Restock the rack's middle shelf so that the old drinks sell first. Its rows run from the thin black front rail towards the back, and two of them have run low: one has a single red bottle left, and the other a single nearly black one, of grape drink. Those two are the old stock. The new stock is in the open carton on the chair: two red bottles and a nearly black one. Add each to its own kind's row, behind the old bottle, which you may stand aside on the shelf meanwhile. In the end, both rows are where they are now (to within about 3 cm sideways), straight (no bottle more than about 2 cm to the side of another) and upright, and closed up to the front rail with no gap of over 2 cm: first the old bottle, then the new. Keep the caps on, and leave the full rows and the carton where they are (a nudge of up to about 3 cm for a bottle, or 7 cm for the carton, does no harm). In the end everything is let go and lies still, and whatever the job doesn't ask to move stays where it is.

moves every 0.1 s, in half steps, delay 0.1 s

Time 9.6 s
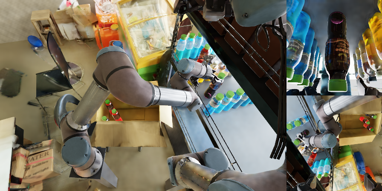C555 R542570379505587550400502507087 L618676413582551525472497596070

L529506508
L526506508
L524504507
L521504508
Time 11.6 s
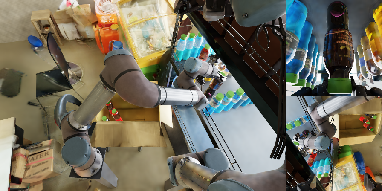C555 R542570379505587550400502507087 L626677415582552525472497596041

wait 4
L500492500
L498482499
L498482499
L498482499
L500482500
L500482500
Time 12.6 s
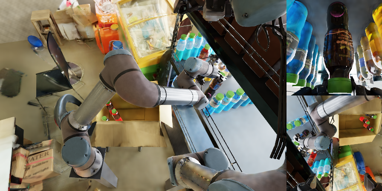C555 R542570379505587550400502507087 L626677415581553525472497596041

L501484498
L501488498
L501494498
hold
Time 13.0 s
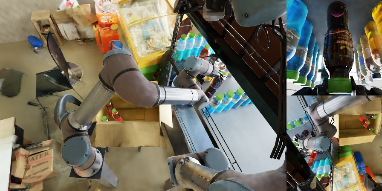C555 R542570379505587550400502507087 L626675415581552525472497596041

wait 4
L489504495
L478504489
L468506483
L462502481
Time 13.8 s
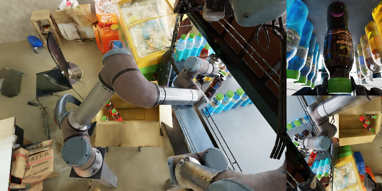C555 R542570379505587550400502507087 L625675414582552525472497596041

L459500478
L457500477
L459500478
L460500477
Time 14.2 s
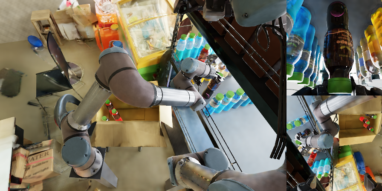C555 R542570379505587550400502507087 L621675412582552525472497596041

L458500476
L457500477
L456502476
L456502476
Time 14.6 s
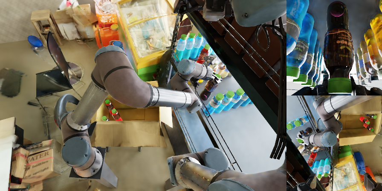C555 R542570379505587550400502507087 L615675409582552525472497596041

L456502476
L460500477
L468506483
L478512489
